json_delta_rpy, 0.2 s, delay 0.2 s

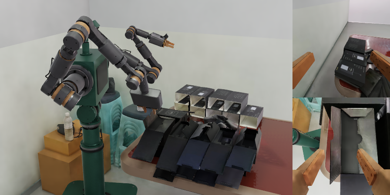R 378 -249 225, 11 50 -86, 96 -27 -4, 41. L 457 403 422, 94 -1 -35, -1 -100 -1, 72. Camera 525 -1775 855, -10 93 -34, 99 11 0

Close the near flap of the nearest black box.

{"right": {"position": {"x": 1.9, "y": -1.2, "z": -17.8}, "grip": 0.56}, "left": {"grip": 0.99}}
